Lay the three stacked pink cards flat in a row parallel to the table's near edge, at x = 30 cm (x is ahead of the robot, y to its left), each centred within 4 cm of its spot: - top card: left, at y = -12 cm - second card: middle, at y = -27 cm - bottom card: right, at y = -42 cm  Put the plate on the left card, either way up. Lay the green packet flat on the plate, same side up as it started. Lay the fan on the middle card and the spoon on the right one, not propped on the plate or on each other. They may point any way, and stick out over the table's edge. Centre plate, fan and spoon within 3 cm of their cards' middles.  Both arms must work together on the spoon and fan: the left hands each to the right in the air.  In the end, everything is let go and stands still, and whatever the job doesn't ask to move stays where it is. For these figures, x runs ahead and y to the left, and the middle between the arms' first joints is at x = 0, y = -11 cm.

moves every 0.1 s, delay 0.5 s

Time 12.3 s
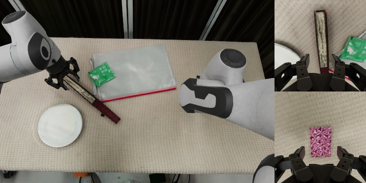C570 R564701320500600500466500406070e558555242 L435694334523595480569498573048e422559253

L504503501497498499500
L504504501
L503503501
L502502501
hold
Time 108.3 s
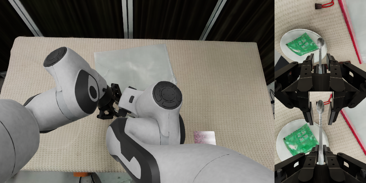C570 R499686296481598508536500593010e542547215 L484682302540590484535500594028e436547226

R500499498 L494487503
R500500498 L488474505
R508501495498500500490 L476466505501502501500
R516502494498502500490 L467461503502505502500
R522503493 L463462499502506503500
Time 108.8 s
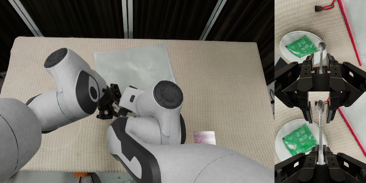C570 R500686297481598508536499593010e542547215 L484683302539591485535501594028e437548227

R532504490499504500490 L460466496502508504500
R539505486498505499490 L458470494502509505500
R545506484498506499490 L456474493502510505500
R536504486499505499490 L466480492501509504500
R538504486499505499490 L465481491501510504500
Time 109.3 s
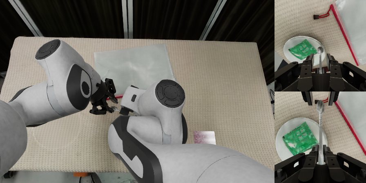C570 R502686296481598507536500593010e542546214 L477677306536592486538499592028e434547223

R540504486499505499490 L462481491502511504500
R546505485498506499490 L457479492502513505500
R539504487498505500490 L465481492502511503500
R541505487498505500490 L464480492502511503500
R542505486498506500490 L462480492502512504500
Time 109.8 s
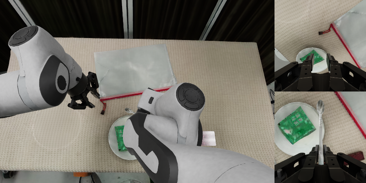C570 R515688294483598506542502591010e543546210 L462668307527595487547499588028e430545215

R547506485498506499490 L457478492502513505500
R539505487499505499490 L466481492501510503500
R540505487499505499490 L479486492500507501500
R542505486498505499490 L491490492499505500500
R548505485498506499490 L497494492499504499500
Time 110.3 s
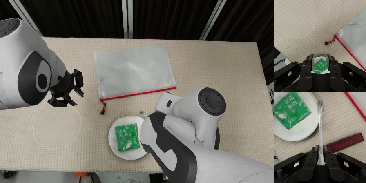C570 R529689290484599504547504588010e544546207 L448663307518598489557499582028e428545210

R540505487498504499490 L499496492498503499500
R542505486498504498490 L499496492498503499500
R543506485498505498490 L499496492498503499500
R547507484497505498490 L499496494
R538506486498504499490 L499496496
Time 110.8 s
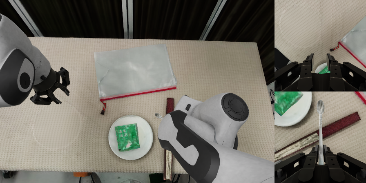C570 R543691287485599504554505584010e546545206 L438659308512599491563499578028e427545205

R537512486498503499490 L499497498
R533517487
R528518488499501499490
R525522490
R522524492
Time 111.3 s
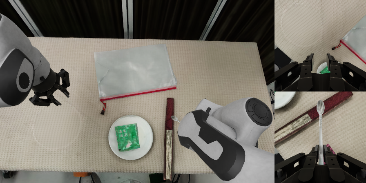C570 R558692283487599502560506580010e548545207 L438659306513599489565500576028e427545205

R519525493
R517524494
R514520495
R511517497
R509516499
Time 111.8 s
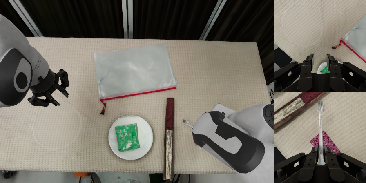C570 R568695279487599502562507578010e551545210 L438658306513599489565500576028e427545204

R507516500
R507516501
R506517501
R506515502
R505512503
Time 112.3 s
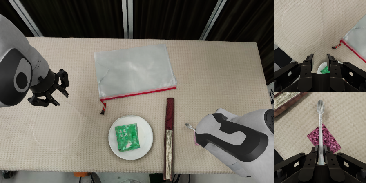C570 R572701277487599501561507579010e555546216 L438658306513599489565500576028e427545204

R505509504
R505507504
R505506504
R505506503
R504506502
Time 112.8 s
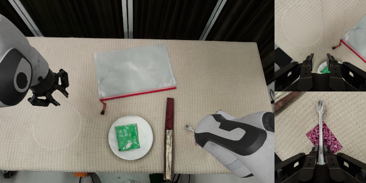C570 R572704276488599501561507579010e557547220 L438658306513599489565500576028e427545204

R503505501
R501503501
hold
hold
hold
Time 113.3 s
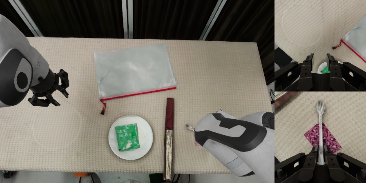C570 R573705277488599501561506579010e558547222 L438658305513598488565501576028e427545204

hold
hold
hold
hold
hold
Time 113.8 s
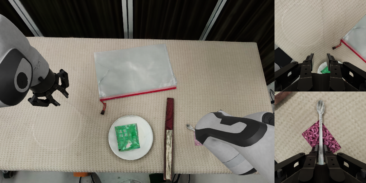C570 R574706277488599501562507578010e559548224 L438658305513598488565501576028e427545204

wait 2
R500501499
R500503499
R500504499
R500505498
R500505498499500500518
R500505498499500500518
R500505498499500500517
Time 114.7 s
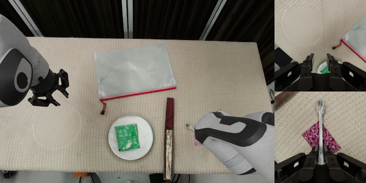C570 R573706278488599502562506578010e559548224 L438658305513598488565501576028e427545204

R500505498499500500508
R500505498
R500505498
R500504498
R500502499
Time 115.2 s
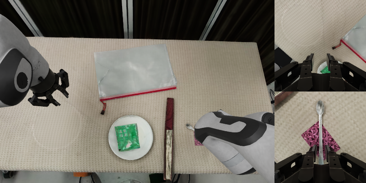C570 R574706278488599502562506578024e559548225 L438658306513598488565500576028e427545204

hold
hold
R500499502
R500499502
hold
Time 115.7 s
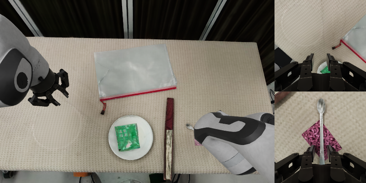C570 R573708277488599501562507578028e560548226 L438658306513598489565500576028e427545204

R500486501
R500472501
R503456502
R506442503
R518433509
R528429514
R537430518
R540433521
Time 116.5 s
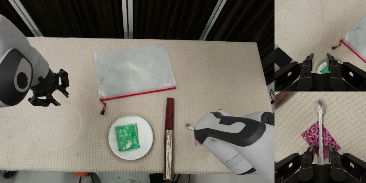C570 R574706278488599501561506579028e559548223 L438658306513598489565500576028e427545204

R541437523
R540439524497501501500
R527458515497501501500
R514476506496501501500
R503492498496500501500
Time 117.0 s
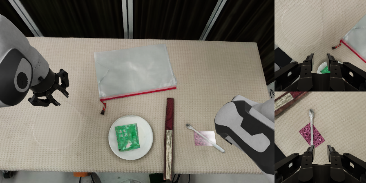C570 R582684285488599503561505579028e551545205 L438658306513598489565500576028e427545204

R498500494496500501500
R497501494496500501500
R497500494496500501500
R498499496
R499498499
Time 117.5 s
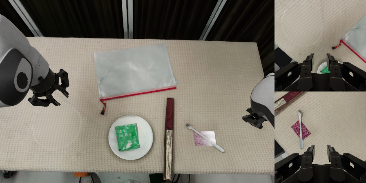C570 R594666294488599505562503578028e550545201 L438658306513598489565500576028e427545204

R500498500
hold
hold
hold
hold
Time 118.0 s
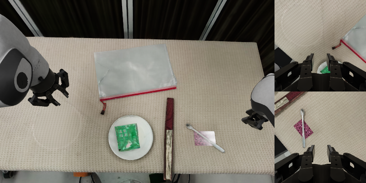C570 R594667292487599501562507579028e550545202 L438658306513598489565500576028e427545204

hold
hold
hold
hold
hold
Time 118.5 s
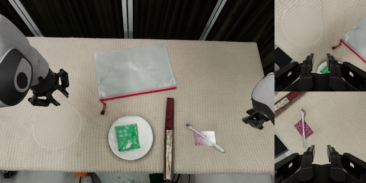C570 R594666292487599501562507578028e550545202 L438658306513598489565500576028e427545204

hold
hold
hold
hold
hold
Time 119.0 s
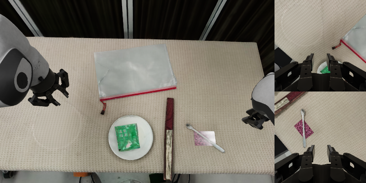C570 R594666292487599501562507578028e550545202 L438658306513598489565500576028e427545204

done
